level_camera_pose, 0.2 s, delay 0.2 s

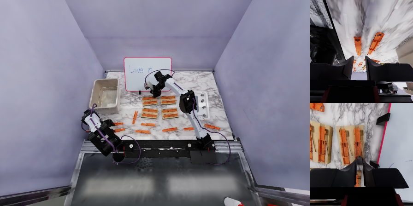R -10 913 595, -60 80 -9, -12 1 99, 19. L -320 901 291, 15 99 4, -19 -1 98, 41. Camera 957, 0 87 49, 100 0 0
R497728399440580491488501599019 L420725323515599504481499598041

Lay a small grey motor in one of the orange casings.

R496727397440579490486502599000 L421723322518598502482501598041
